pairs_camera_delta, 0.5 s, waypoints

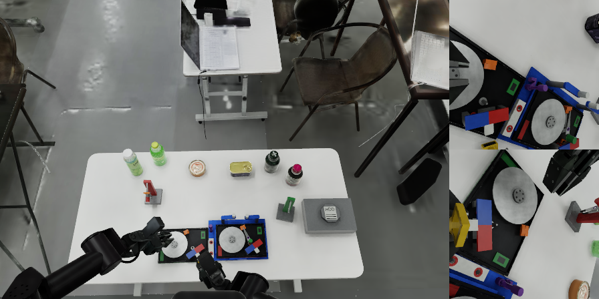R -85 434 1321, -41 -20 89, 83 -49 28, 16. L -219 348 1331, 57 11 82, 53 72 -46, 13. Camera 1437, 0 -49 -87

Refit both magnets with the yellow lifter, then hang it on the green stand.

R: position x=+0 y=+0 z=+0 rotation rx=+0.1 ry=+0.0 rz=+0.0 grip=-16 | L: position x=+61 y=-21 z=+54 rotation rx=-6.9 ry=-6.9 rz=+32.8 grip=-1
